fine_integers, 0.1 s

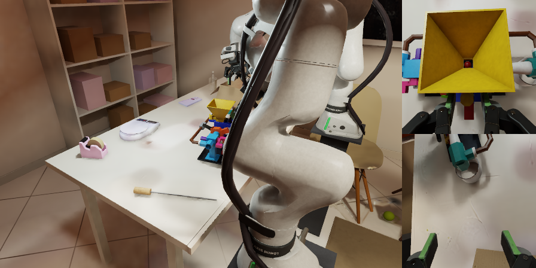R 496 -323 206, -27 46 -85, 96 1 -29, 86. L 344 -1 185, 57 16 -81, 24 -97 -2, 35. Camera -104 936 642, 49 -73 -48, -83 -55 -1
49623,-32304,20577,-18852,-17766,-1728,8560,34425,-77,18522,-28816,-3404,-9340,3527

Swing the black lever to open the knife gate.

49600,-32303,20578,-18859,-17759,-1713,8560,34425,-19,18063,-29146,-3417,-9188,3556
